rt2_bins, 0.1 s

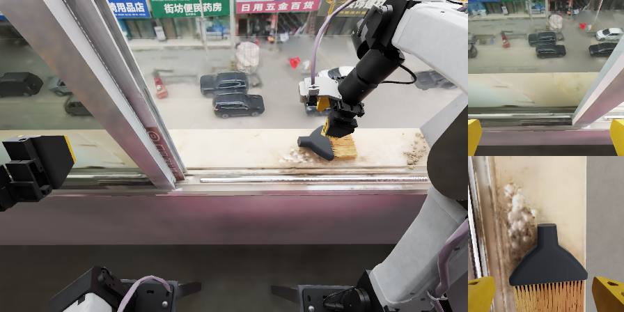R 390 -201 119, -1 26 -96, 100 -2 -1, 70. L 187 276 316, 83 2 -56, 2 -100 0, 94. Camera 47 5 548, 48 2 -88, 2 -100 -1

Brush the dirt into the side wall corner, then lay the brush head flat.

0 124 119 138 113 122 129 21 128 128 128 128 128 128 0
